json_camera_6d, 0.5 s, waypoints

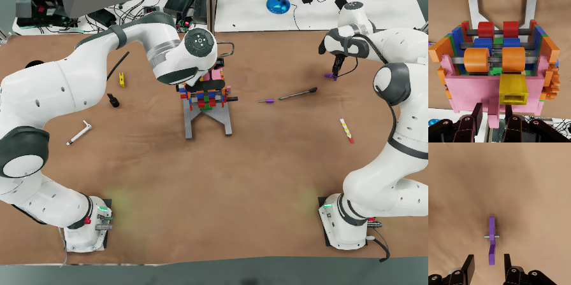R 609 -356 1346, 19 50 84, 49 -79 36, 42. L -36 -266 985, -1 -6 100, -99 11 -1, 29. Camera 1172, 0 -39 -92
{"right": {"position": [0.609, -0.356, 1.346], "rotation": [-0.849, -0.350, 0.395, 0.495, -0.790, 0.362], "gripper": 0.042}, "left": {"position": [-0.036, -0.266, 0.985], "rotation": [0.105, 0.993, 0.062, -0.994, 0.105, -0.005], "gripper": 0.029}}

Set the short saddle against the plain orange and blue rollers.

{"right": {"position": [0.615, -0.347, 1.368], "rotation": [-0.845, -0.366, 0.389, 0.504, -0.788, 0.353], "gripper": 0.042}, "left": {"position": [-0.036, -0.266, 0.985], "rotation": [0.102, 0.993, 0.062, -0.995, 0.103, -0.005], "gripper": 0.029}}
